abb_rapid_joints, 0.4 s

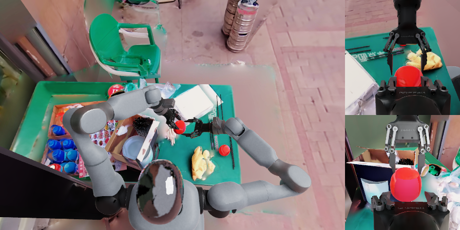R joints 0 17 -47 114 61 -14 -42, 409 -72 295, 17 88 -45, 98 -18 1, 79. L joints 105 78 -60 -98 -98 7 47, 410 -53 329, -9 -49 -87, -99 17 0, 54. Camera -83 -46 1417, 45 3 -89, 4 -100 -1
T_ROB_R: MoveAbsJ [-0.3,17.4,-46.9,113.6,60.7,-14.4,-41.9], vmax, fine, tool0;
T_ROB_R: g_MoveTo 79.3;
T_ROB_L: MoveAbsJ [105.0,77.5,-59.9,-98.3,-98.3,6.7,47.3], vmax, fine, tool0;
T_ROB_L: g_MoveTo 53.7;

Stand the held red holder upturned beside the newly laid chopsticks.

T_ROB_R: MoveAbsJ [-0.1,20.1,-47.1,113.7,60.9,-16.2,-40.3], vmax, fine, tool0;
T_ROB_R: g_MoveTo 38.2;
T_ROB_L: g_MoveTo 12.4;
